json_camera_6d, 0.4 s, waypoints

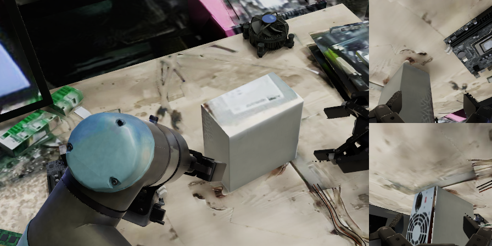R 233 19 839, -73 12 67, -35 77 -53, 88. L -3 51 759, 22 8 97, -92 -30 24, 88. Camera 719, -7 -68 -73
{"right": {"position": [0.233, 0.019, 0.839], "rotation": [0.580, 0.625, 0.522, -0.353, 0.770, -0.531], "gripper": 0.088}, "left": {"position": [-0.003, 0.051, 0.759], "rotation": [-0.308, 0.951, -0.005, -0.925, -0.298, 0.236], "gripper": 0.088}}

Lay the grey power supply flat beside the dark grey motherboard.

{"right": {"position": [0.233, 0.019, 0.839], "rotation": [0.580, 0.625, 0.522, -0.352, 0.771, -0.531], "gripper": 0.088}, "left": {"position": [0.051, 0.109, 0.773], "rotation": [-0.369, 0.928, 0.044, -0.888, -0.366, 0.278], "gripper": 0.088}}
